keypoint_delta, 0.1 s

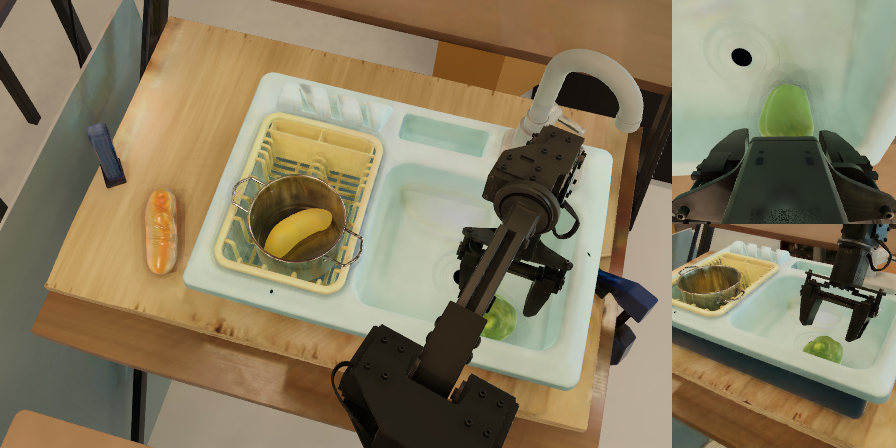R 155 701 264, -17 88 -44, 93 0 -36, 55. Camera 768, 0 90 43, 100 0 0

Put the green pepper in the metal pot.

R501502500497501499506500497
